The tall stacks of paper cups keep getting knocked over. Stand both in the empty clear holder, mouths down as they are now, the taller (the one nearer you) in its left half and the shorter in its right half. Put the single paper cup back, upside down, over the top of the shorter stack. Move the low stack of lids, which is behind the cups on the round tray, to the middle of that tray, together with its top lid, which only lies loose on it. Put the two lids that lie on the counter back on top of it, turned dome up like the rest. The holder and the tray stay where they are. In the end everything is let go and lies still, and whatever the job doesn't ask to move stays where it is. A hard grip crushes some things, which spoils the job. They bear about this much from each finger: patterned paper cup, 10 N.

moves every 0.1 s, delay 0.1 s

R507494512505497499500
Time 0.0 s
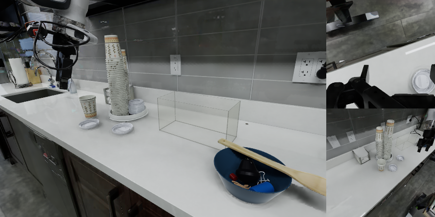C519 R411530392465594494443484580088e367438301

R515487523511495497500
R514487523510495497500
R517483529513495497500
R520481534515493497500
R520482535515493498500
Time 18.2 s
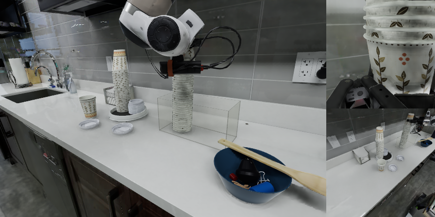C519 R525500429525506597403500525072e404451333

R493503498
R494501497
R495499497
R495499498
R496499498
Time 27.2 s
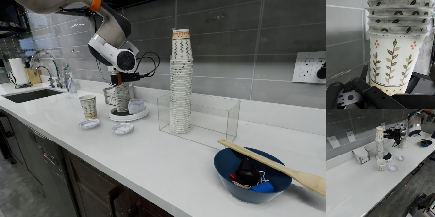C519 R442515488469505595405501469088e394454347

R501501519499504501500
R500501518499504502500
R500502518499504502500
R500502517499504502500
R500502517499504502500
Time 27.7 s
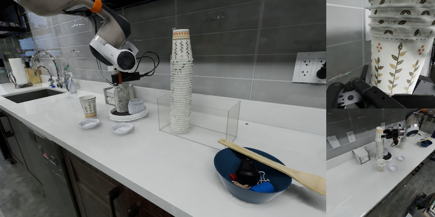C519 R441515492469505595405502469088e395455349

R500502516499505502500
R501502513498505502500
R501501510498504502500
R501501508499504502500
R502501506499504503500
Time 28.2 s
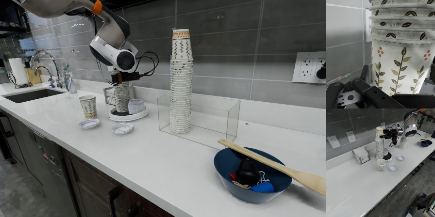C519 R440515495469505595405503469088e395457351

R502501506499504503500
R502501506499504503500
R501501505499503502500
R500501503
hold
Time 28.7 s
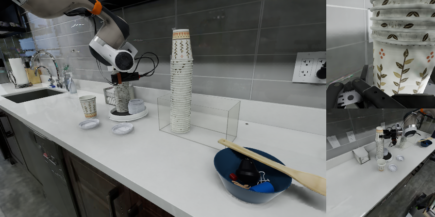C519 R441516496472505596404501472088e395457351

hold
hold
hold
R500499500500500500460
R500499500500500500460
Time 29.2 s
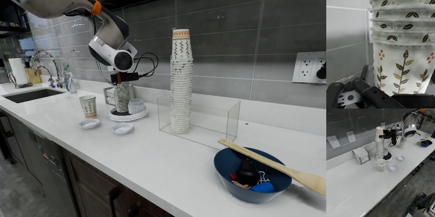C519 R441516497473505596404500473086e394457351

R500500500500500500460
R500500499500500500470
R500500499500500500471
R500500499500500500471
R500500499500500500471
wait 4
R500482499
R500463500
R499440499
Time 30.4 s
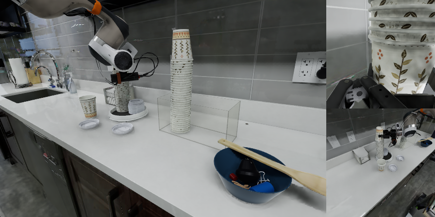C519 R441515497473505596404500473073e394456351

R497420498
R499410490
R499431488
R503435482
R510455472
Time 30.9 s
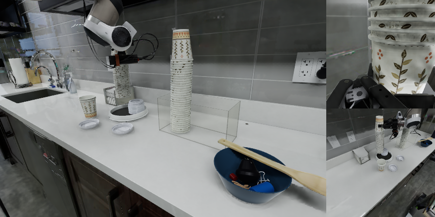C519 R442492497473505596404500473073e392452345

R516466464
R521473457
R513481463
R510485459500498500490
R508487456
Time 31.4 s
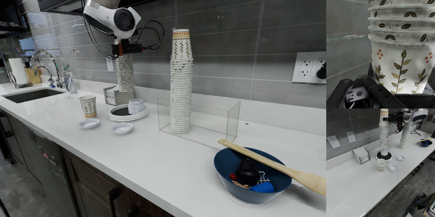C519 R451483488476506597403500476073e391448339

R510487451501497500490
R506487457501497500490
R507486455501497500490
R507486454501497500490
R509485450501496501490
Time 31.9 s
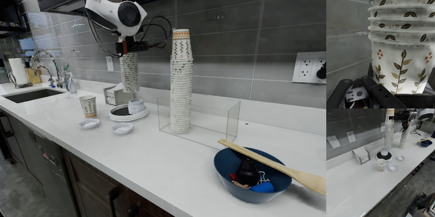C519 R460482476478507597402501478073e391446334

R504486458501496501490
R506486456501497501490
R506486456501497501490
R508486452501497501490
R504486459502497500490
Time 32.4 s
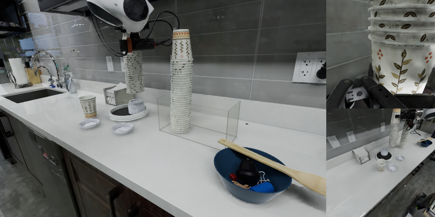C519 R468480464479507597402500479073e391444328

R505486457502498500490
R506486456
R508486452501498500490
R504486460
R505486458501499501490
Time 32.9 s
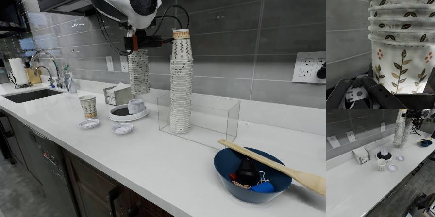C519 R476479451481507598402501481073e391443324

R505485458501499501490
R507485454501499501490
R502486461
R504486459502500501490
R505486458502500501490
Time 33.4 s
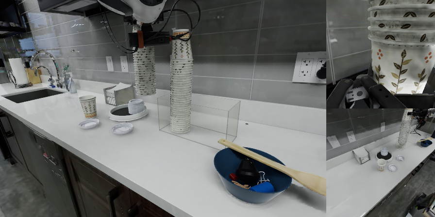C519 R484477438485507599401500485072e391442320

R507486454502501501490
R502486461
R504486460501501500490
R504486459501501500490
R507485455501502500490
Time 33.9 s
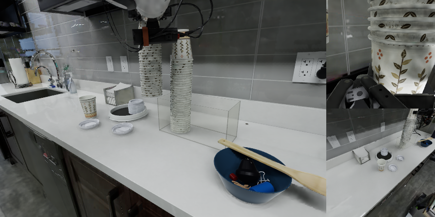C519 R492476426490507599400500490072e391442316

R502486463
R505486462502502501490
R507487463502503501490
R512487460502504501490
R506488467
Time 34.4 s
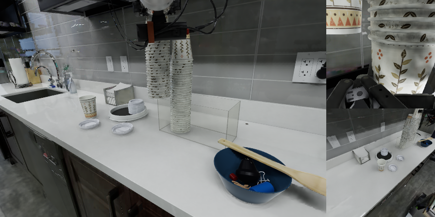C519 R500474414498507600400500498072e391441313

R511488469502503500490
R516487472502504500490
R523487471502506500490
R519487478502505500490
R527488484502506500490
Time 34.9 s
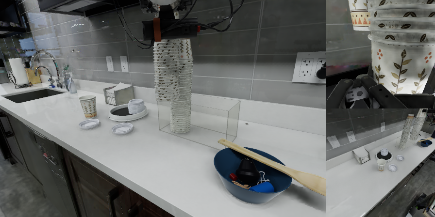C519 R509474403506507600400500506072e391441312

R535489490502508500490
R545491492501510500490
R537492495501507500490
R540494500501507500490
R543494504501508500490
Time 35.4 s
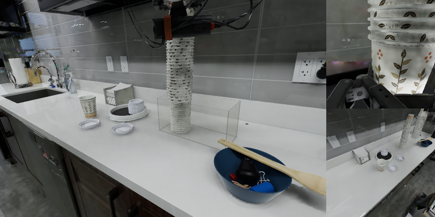C519 R520474398517507598401500517072e394443314

R549494506501510500490
R539494506501507499490
R541494508501507499490
R543494509501508499490
R545494509501509499490
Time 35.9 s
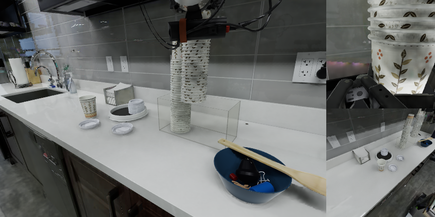C519 R535475399528507596404500528072e401446319

R540493509501507499490
R535493509501506499490
R530492508502505499490
R526491506502504499490
R522491505502503499490
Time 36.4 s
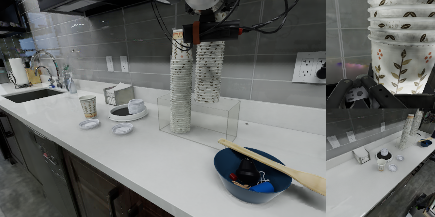C519 R547477401537507593407500537072e407450325

R518491504501503499490
R516490504
R515489504502502499490
R514489504
R514490503502502499490
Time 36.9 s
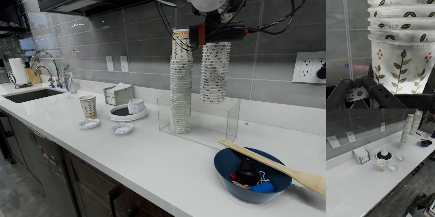C519 R552477403541507591409500541072e410452327

R512491502
R509490502
R506489502
R504489501
R503489501
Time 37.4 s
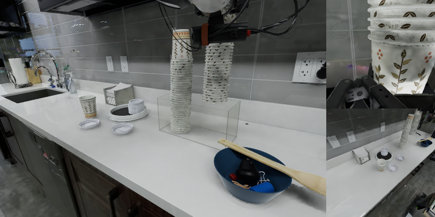C519 R555478403542507590409500542072e411454328

R503489501
R502490501
R502494501
R501497501
hold
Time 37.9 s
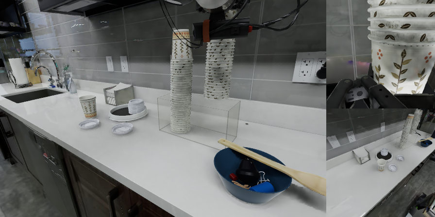C519 R555475403542505590409500542072e412454328

hold
hold
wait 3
R496506498
R492511497
R492521497
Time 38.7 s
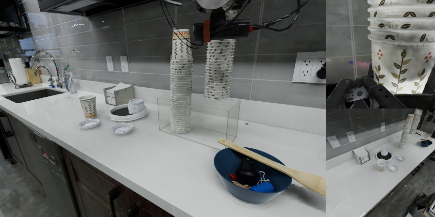C519 R556475403542505590409500542072e412454328

R492529498
R493539498
R493547498
R493542498
R492544498
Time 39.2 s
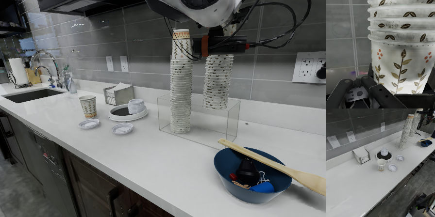C519 R556486403543506590410498544072e413455329

R491543498
R491537498500498498490
R490538498500498498490
R490536498500498497490
R490533498501498497490
